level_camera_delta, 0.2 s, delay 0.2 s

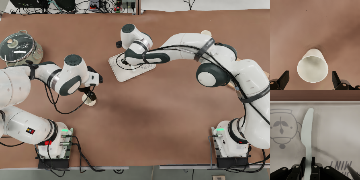R -39 1001 595, 0 100 0, 90 0 44, 17. L -299 927 333, -9 99 -10, 74 0 -67, 89. Camera 1040, -1 93 37, 100 1 0

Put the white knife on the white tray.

R493514495500502500484 L500507497499500500500
